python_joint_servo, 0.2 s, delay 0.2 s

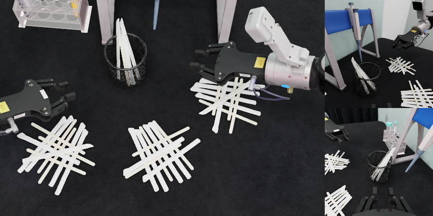R joints 77 39 -109 -61 77 -15 43, 561 -78 147, 30 88 -36, 95 -31 3, 22. L joints -53 70 84 -88 -71 -8 -31, 494 175 129, 49 -80 -34, -84 -54 8, 22. Camera 164 -1 855, 38 -1 -93, 2 -100 2
right.servo_j([1.344, 0.681, -1.908, -1.073, 1.350, -0.258, 0.746])
right.gripper.move(0.022)
left.servo_j([-0.931, 1.222, 1.467, -1.544, -1.239, -0.132, -0.550])
left.gripper.move(0.022)

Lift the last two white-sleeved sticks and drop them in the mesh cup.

right.servo_j([1.415, 0.622, -1.988, -0.892, 1.195, -0.272, 0.950])
left.servo_j([-1.004, 1.339, 1.486, -1.687, -1.085, 0.085, -0.563])
